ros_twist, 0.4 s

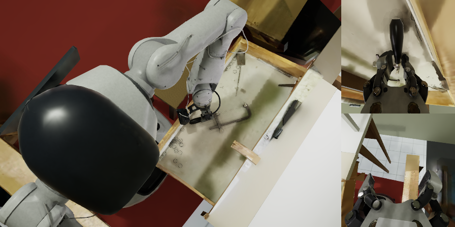R 461 -247 302, 82 12 -57, 16 -99 2, 120. L 174 352 21, 32 -10 -94, -75 58 -31, 21. Camera 220 23 1371, -13 17 -98, 79 61 0

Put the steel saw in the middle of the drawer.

right_twist: {linear: {x: 0.000, y: 0.000, z: 0.000}, angular: {x: 0.00, y: 0.00, z: 0.00}}
right_gripper: {position: 0.120}
left_twist: {linear: {x: 0.001, y: 0.000, z: -0.004}, angular: {x: -0.01, y: -0.01, z: -0.01}}
left_gripper: {position: 0.038}
